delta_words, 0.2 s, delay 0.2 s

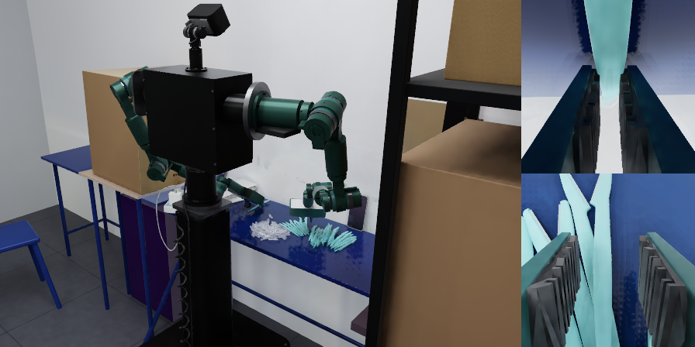R 203 884 1844, 6 73 68, 100 0 -9, 27. L -3 900 2058, 53 62 58, -73 -1 68, 9. Camera 920, 0 34 94, 100 0 0

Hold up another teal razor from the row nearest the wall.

R right 0 close 1 L right 1 down 2 away 1 tipaway 0 close 9
